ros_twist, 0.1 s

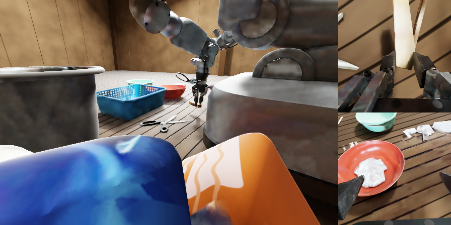R 382 -437 292, 80 -15 -58, -19 -98 -1, 101. L 201 -104 74, 12 -13 -98, -47 -88 5, 24. Camera -153 670 330, 55 -76 -35, -81 -59 0

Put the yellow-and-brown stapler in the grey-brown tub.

right_twist: {linear: {x: 0.000, y: 0.000, z: 0.000}, angular: {x: 0.00, y: 0.00, z: 0.00}}
right_gripper: {position: 0.101}
left_twist: {linear: {x: 0.115, y: 0.187, z: 0.114}, angular: {x: 0.09, y: 0.03, z: 0.09}}
left_gripper: {position: 0.000}
